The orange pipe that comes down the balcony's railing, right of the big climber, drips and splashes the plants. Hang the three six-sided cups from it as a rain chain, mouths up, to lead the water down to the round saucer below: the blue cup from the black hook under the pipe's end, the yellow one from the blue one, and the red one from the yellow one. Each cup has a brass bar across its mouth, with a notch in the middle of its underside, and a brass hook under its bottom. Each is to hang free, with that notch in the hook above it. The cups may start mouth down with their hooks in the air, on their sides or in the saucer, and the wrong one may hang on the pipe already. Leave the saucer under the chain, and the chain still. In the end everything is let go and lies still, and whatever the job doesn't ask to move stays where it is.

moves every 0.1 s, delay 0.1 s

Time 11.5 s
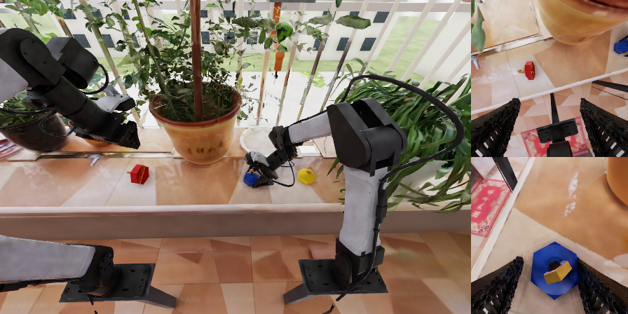C546 R517640352432571481480506598073 L431583338511595529593501463085

R542459511500510490500 L568520484499534504500
R549454511498518485500 L568521487499534504500
R555451499494527480500 L569526495498533505500
R559450488490535477500 L570532501497532505500
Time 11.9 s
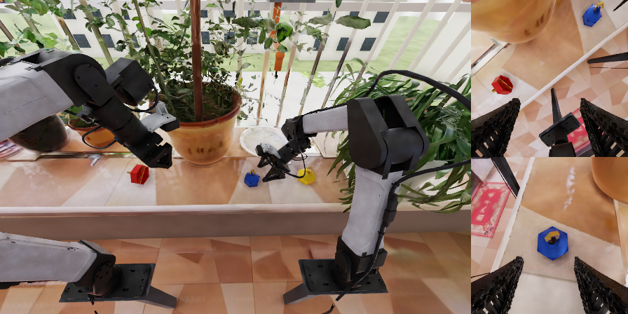C546 R531626354436576490497510599073 L457592331517597517568501427085

R561448481489542476500 L568535508496530506500
R562451476488545476500 L567532513497528505500
R562451479489548478500 L566526521498526504500
R561449484492550480500 L566523525498524503500
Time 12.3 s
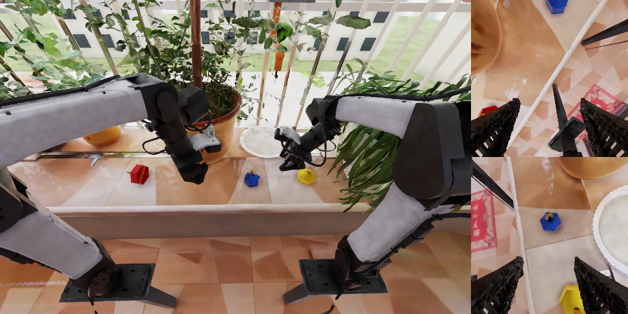C546 R544610350447585506533514593073 L475604333512599505547499412085

R559450487494550483500 L562524527497522503500
R556449491497550485500 L558526526496520504500
R555450492498551487500 L550524523495517505500
R554452493499551488500 L541521517493515506500
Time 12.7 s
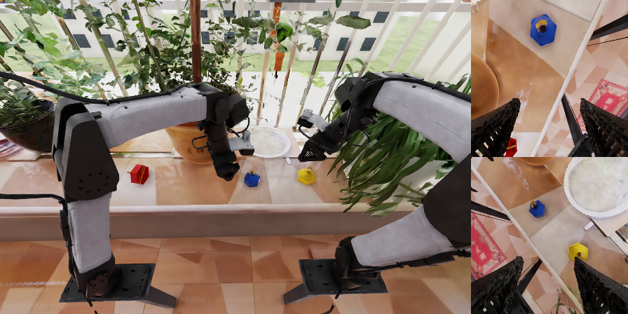C546 R559595346463590521572514568073 L497614345511599502529499404085

R556450493501551489500 L532516513494512505500
R557448492503552489500 L526514510495510504500
R554447494507547490500 L522512508497507501500
R548447495510541491500 L521513508499505499500
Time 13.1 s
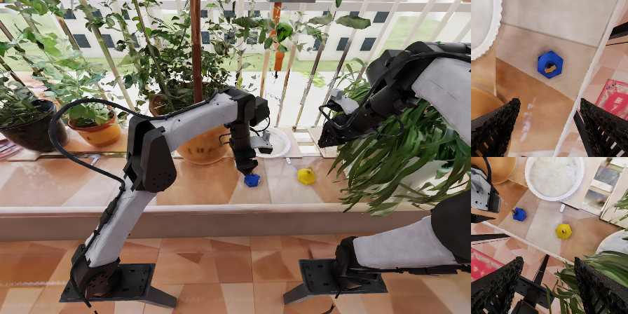C546 R572581345480592533595510529073 L511619355512599504521501402085

R537458497510530492500 L513513501498503500500
R529468499509521493500 L508512497498502501500
R521479500507514493500 L502511491497502502500
R518484501506510493500 L499509490496501503500
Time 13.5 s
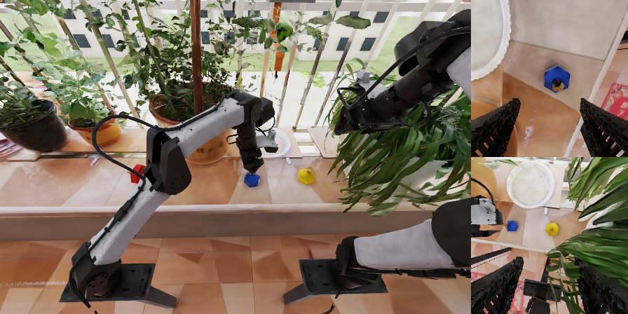C546 R578573344488591540599508511073 L514622358514599505519502402085

R517485502506508493500 L499508491496501502500
R516485502506507493500 L501502494
R516485503507507493500 L501501494
R516486503507507493500 L501501494
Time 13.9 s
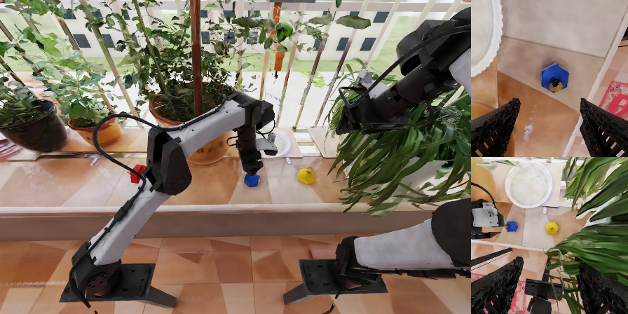C546 R578573343489591540599508509073 L514624357512599503519501402085

R514488503506506493500 L501501494
R511489504506505494500 L502498495
R507492505505503496500 L502498495
R504496505503501498500 L502498495
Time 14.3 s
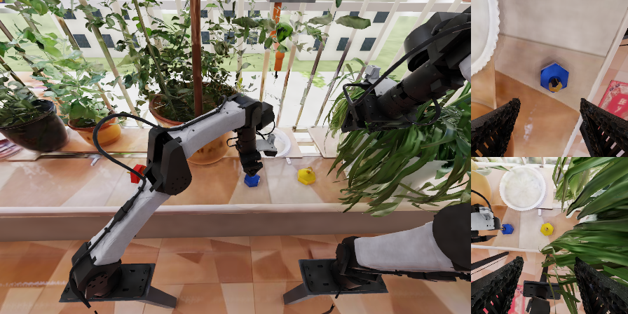C546 R581570343496590543600503504073 L513624356511599503519500402085

R502498505 L502498496
R501499504 L501498498
R500500503 L500498499
R500501502 L499498500
